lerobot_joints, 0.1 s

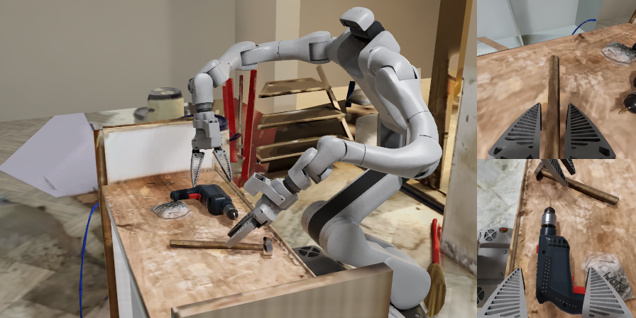R joints 32 -35 -88 -91 28 -48 61, 539 -5 97, -1 34 -94, 100 4 1, 119. L joints 52 51 -2 -114 -42 60 -16, 569 295 37, 62 -30 -73, -43 -90 1, 50. Camera 1035 1703 828, -31 -89 -34, -95 33 0
{"right_j1.pos": 32.3, "right_j2.pos": -35.2, "right_j3.pos": -88.5, "right_j4.pos": -90.5, "right_j5.pos": 27.9, "right_j6.pos": -47.8, "right_j7.pos": 61.1, "right_grip.pos": 99, "left_j1.pos": 52.2, "left_j2.pos": 51.1, "left_j3.pos": -1.9, "left_j4.pos": -114.0, "left_j5.pos": -41.9, "left_j6.pos": 59.5, "left_j7.pos": -16.0, "left_grip.pos": 41}

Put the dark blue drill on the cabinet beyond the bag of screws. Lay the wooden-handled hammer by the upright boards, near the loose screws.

{"right_j1.pos": 30.6, "right_j2.pos": -33.8, "right_j3.pos": -88.8, "right_j4.pos": -89.4, "right_j5.pos": 27.8, "right_j6.pos": -47.4, "right_j7.pos": 59.7, "right_grip.pos": 99, "left_j1.pos": 51.3, "left_j2.pos": 51.3, "left_j3.pos": -0.5, "left_j4.pos": -112.5, "left_j5.pos": -41.2, "left_j6.pos": 58.1, "left_j7.pos": -16.6, "left_grip.pos": 42}
